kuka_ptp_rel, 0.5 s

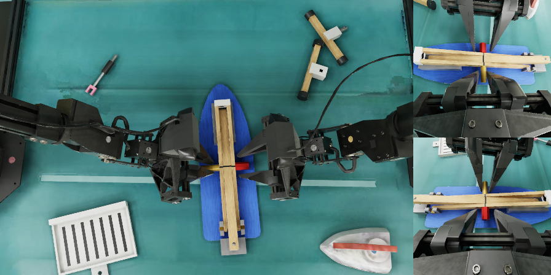R joints -1 13 53 -10 -31 5, -4 -55 32, -6 81 -59, 100 7 -1, 29. L joints 1 17 42 8 -17 -16, -7 12 32, -4 -75 -66, -99 -7 14, 12. Camera -164 5 799, 27 1 -96, 0 -100 -1

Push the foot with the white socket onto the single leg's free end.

R: PTP_REL {A1 -0.27, A2 -4.77, A3 1.96, A4 -1.14, A5 2.93, A6 1.11}
R: GRIP(32.5)
L: GRIP(0.0)
